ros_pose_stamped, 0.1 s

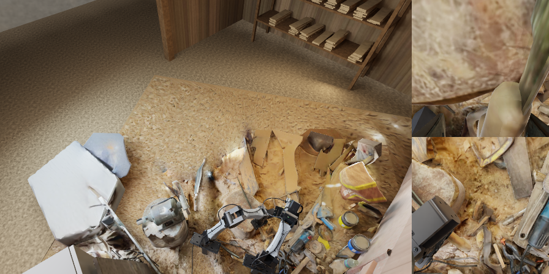R 275 -240 329, 47 -1 -88, -1 -100 0, 98. L 252 -122 33, -2 -4 -100, 78 -63 1, 56. Camera -429 22 1846, 57 23 -79, 37 -93 0
right_pose: {position: {x: 0.2749, y: -0.2401, z: 0.3289}, orientation: {x: 0.970, y: -0.007, z: 0.242, w: 0.003}}
right_gripper: {position: 0.0982}
left_pose: {position: {x: 0.2522, y: -0.1218, z: 0.0334}, orientation: {x: 0.902, y: 0.431, z: -0.017, w: 0.015}}
left_gripper: {position: 0.0557}

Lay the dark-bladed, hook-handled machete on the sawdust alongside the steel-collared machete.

right_pose: {position: {x: 0.2749, y: -0.2400, z: 0.3290}, orientation: {x: 0.970, y: -0.007, z: 0.242, w: 0.003}}
left_pose: {position: {x: 0.2623, y: -0.1336, z: 0.0499}, orientation: {x: 0.917, y: 0.372, z: 0.064, w: 0.127}}
left_gripper: {position: 0.0562}
